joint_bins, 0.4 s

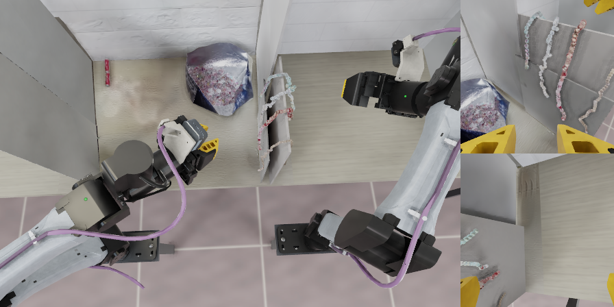R joints -32 80 94 -84 -33 -20, 274 -329 291, 52 31 -79, -1 -93 -37, 93. L joints -54 49 44 -12 -1 0, 194 1 287, 58 -76 -29, -79 -61 -1, 25. Camera -28 -31 878, 30 -2 -95, -5 -100 0

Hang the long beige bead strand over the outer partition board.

128 128 128 128 128 128 255 128 128 128 128 128 128 72
